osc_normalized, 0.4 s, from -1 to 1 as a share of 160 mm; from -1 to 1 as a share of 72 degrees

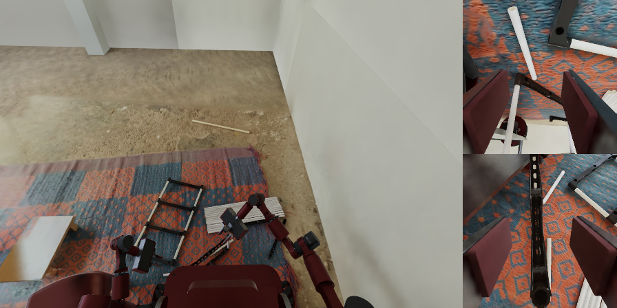R 429 3 273, -37 56 -74, 82 58 3, 45. L 349 368 134, -5 -55 -83, 100 -4 -3, 39. Camera -50 1 1460, 68 -4 -73, -3 -100 3

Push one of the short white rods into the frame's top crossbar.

[-0.034, 0.031, -0.026, -0.009, 0.012, 0.029, 0.03, -0.209, 0.071, -0.104, 0.049, 0.106, 0.083, 0.16]
